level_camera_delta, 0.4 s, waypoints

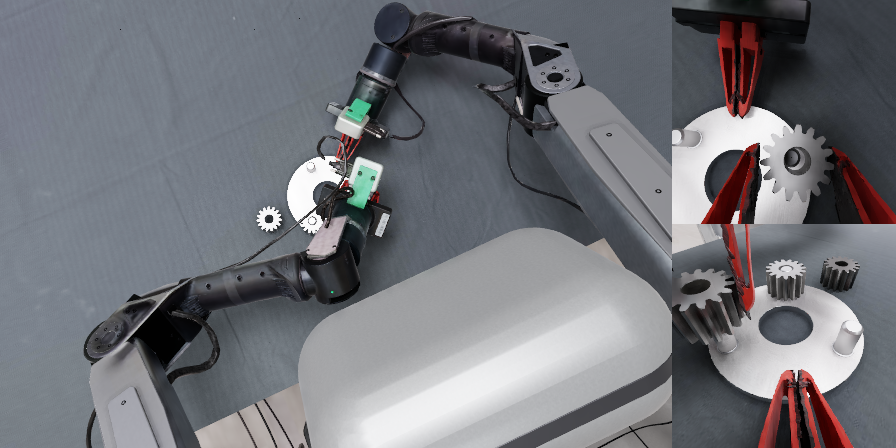R 11 884 227, -41 42 -81, -90 -1 44, 0. L 42 847 165, 22 76 61, 94 1 -35, 42. Camera 900, 0 99 13, 100 0 0

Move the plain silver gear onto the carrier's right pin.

R503505499501500499500 L497512499499499500485
